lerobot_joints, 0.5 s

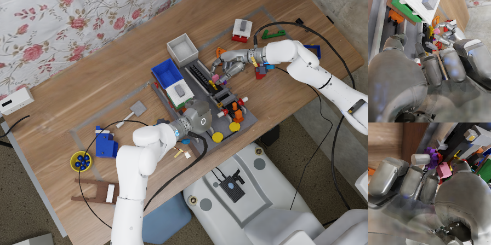R joints -40 -32 -17 -106 -13 -39 52, 557 -82 144, -25 72 -65, -82 20 54, 25, tips -61 -144 236, -57 -176 236, -29 -143 139, -8 -143 134, 11 -149 126. L joints -3 65 55 -112 85 -58 26, 477 89 241, 61 -14 -78, -10 -99 10, 21, tips -62 151 219, -61 181 220, -33 153 124, -12 156 120, 8 161 112. Camera 275 271 1205, 20 -14 -97, -58 -81 0
{"right_j1.pos": -39.9, "right_j2.pos": -32.2, "right_j3.pos": -16.9, "right_j4.pos": -106.2, "right_j5.pos": -12.9, "right_j6.pos": -39.1, "right_j7.pos": 51.6, "right_grip.pos": 26, "right_thumb_x.pos": -60.9, "right_thumb_y.pos": -143.6, "right_thumb_z.pos": 235.7, "right_index_x.pos": -57.0, "right_index_y.pos": -176.1, "right_index_z.pos": 235.7, "right_middle_x.pos": -29.1, "right_middle_y.pos": -142.8, "right_middle_z.pos": 138.9, "right_ring_x.pos": -8.3, "right_ring_y.pos": -143.4, "right_ring_z.pos": 134.2, "right_little_x.pos": 11.4, "right_little_y.pos": -148.9, "right_little_z.pos": 126.0, "left_j1.pos": -2.7, "left_j2.pos": 65.0, "left_j3.pos": 54.6, "left_j4.pos": -112.3, "left_j5.pos": 85.2, "left_j6.pos": -57.7, "left_j7.pos": 25.5, "left_grip.pos": 22, "left_thumb_x.pos": -62.3, "left_thumb_y.pos": 151.4, "left_thumb_z.pos": 219.0, "left_index_x.pos": -61.4, "left_index_y.pos": 181.2, "left_index_z.pos": 220.5, "left_middle_x.pos": -33.0, "left_middle_y.pos": 153.4, "left_middle_z.pos": 123.7, "left_ring_x.pos": -11.5, "left_ring_y.pos": 155.7, "left_ring_z.pos": 119.6, "left_little_x.pos": 8.1, "left_little_y.pos": 161.4, "left_little_z.pos": 112.4}

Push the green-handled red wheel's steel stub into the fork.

{"right_j1.pos": -40.1, "right_j2.pos": -36.9, "right_j3.pos": -11.1, "right_j4.pos": -108.1, "right_j5.pos": -10.2, "right_j6.pos": -38.6, "right_j7.pos": 55.9, "right_grip.pos": 29, "right_thumb_x.pos": -60.9, "right_thumb_y.pos": -143.6, "right_thumb_z.pos": 235.7, "right_index_x.pos": -57.0, "right_index_y.pos": -176.1, "right_index_z.pos": 235.7, "right_middle_x.pos": -29.1, "right_middle_y.pos": -142.8, "right_middle_z.pos": 138.9, "right_ring_x.pos": -8.3, "right_ring_y.pos": -143.4, "right_ring_z.pos": 134.2, "right_little_x.pos": 11.4, "right_little_y.pos": -148.9, "right_little_z.pos": 126.0, "left_j1.pos": -2.7, "left_j2.pos": 65.0, "left_j3.pos": 54.6, "left_j4.pos": -112.3, "left_j5.pos": 85.2, "left_j6.pos": -57.7, "left_j7.pos": 25.5, "left_grip.pos": 24, "left_thumb_x.pos": -62.3, "left_thumb_y.pos": 151.5, "left_thumb_z.pos": 219.0, "left_index_x.pos": -61.3, "left_index_y.pos": 180.9, "left_index_z.pos": 220.4, "left_middle_x.pos": -33.0, "left_middle_y.pos": 153.5, "left_middle_z.pos": 123.6, "left_ring_x.pos": -11.5, "left_ring_y.pos": 155.7, "left_ring_z.pos": 119.6, "left_little_x.pos": 8.1, "left_little_y.pos": 161.4, "left_little_z.pos": 112.4}
